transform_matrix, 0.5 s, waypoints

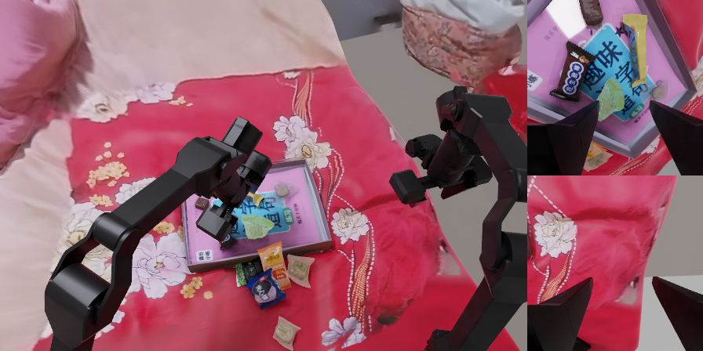R 321 -402 108, -3 0 -100, 14 -99 -1, 69. L 385 -29 80, 22 -23 -95, 70 -64 32, 59. Camera -57 -3 803, 57 -9 -82, -15 -99 0
right matrix: 0.990 0.137 -0.031 0.321 0.138 -0.990 0.003 -0.402 -0.030 -0.007 -1.000 0.108; gripper: 0.069
left matrix: 0.683 0.697 0.221 0.385 0.730 -0.643 -0.229 -0.029 -0.018 0.318 -0.948 0.080; gripper: 0.059

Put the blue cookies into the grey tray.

right matrix: 0.990 0.138 -0.030 0.322 0.138 -0.990 0.003 -0.402 -0.029 -0.007 -1.000 0.108; gripper: 0.070
left matrix: 0.913 0.392 0.117 0.209 0.409 -0.869 -0.277 -0.036 -0.007 0.301 -0.954 0.068
